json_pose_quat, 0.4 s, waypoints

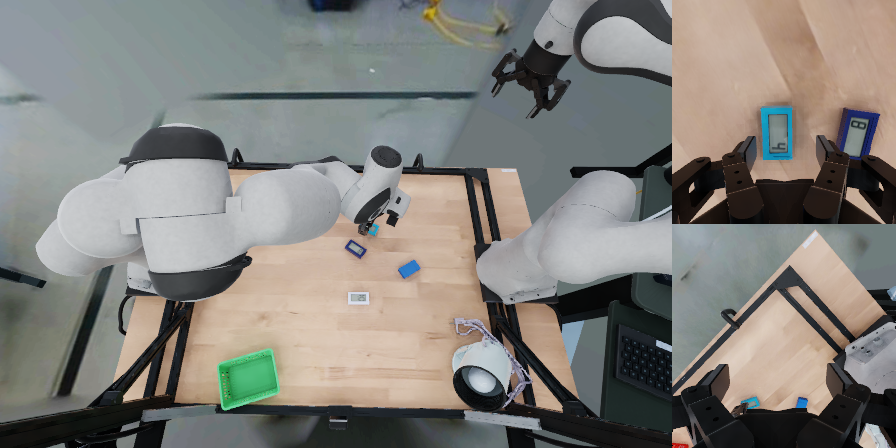R 296 -375 397, 0 0 -100, -70 -71 0, 85. L 145 -79 51, -3 1 -100, -90 43 3, 55. Camera -258 30 930, 41 -1 -91, 2 -100 2
{"right": {"position": [0.296, -0.375, 0.397], "rotation": [0.000, 0.925, -0.381, 0.002], "gripper": 0.085}, "left": {"position": [0.145, -0.079, 0.051], "rotation": [0.011, 0.534, -0.845, -0.012], "gripper": 0.055}}

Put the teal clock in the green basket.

{"right": {"position": [0.296, -0.375, 0.398]}, "left": {"position": [0.151, -0.083, 0.021], "rotation": [0.000, 0.530, -0.848, -0.001]}}
